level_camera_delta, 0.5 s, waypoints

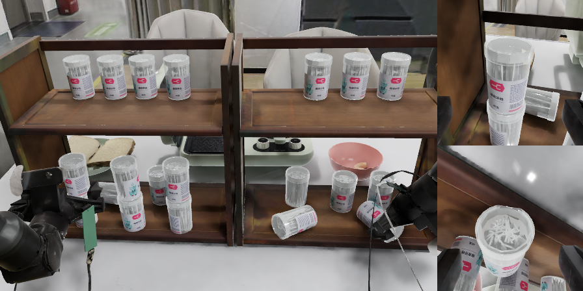R 315 530 606, -10 84 53, -87 18 -46, 76. L -302 453 623, -12 19 97, 99 0 13, 84. Camera 604, -2 50 86, 100 3 0

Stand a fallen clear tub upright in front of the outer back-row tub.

R499491511500503509499 L499500500500500500500
